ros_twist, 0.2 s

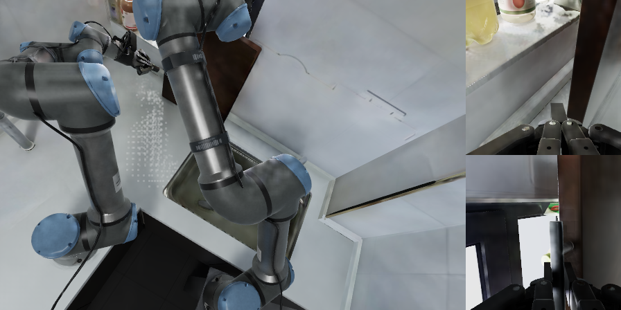R 706 114 717, 59 -14 -80, -78 16 -60, 13. L 726 342 337, 42 -76 -50, -87 -49 0, 0. Camera 4 0 1210, 48 -11 -87, 31 -91 28

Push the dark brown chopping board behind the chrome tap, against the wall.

right_twist: {linear: {x: 0.005, y: -0.007, z: 0.000}, angular: {x: 0.01, y: 0.00, z: -0.01}}
right_gripper: {position: 0.000}
left_twist: {linear: {x: 0.006, y: -0.002, z: -0.061}, angular: {x: 0.00, y: 0.00, z: 0.00}}
left_gripper: {position: 0.000}
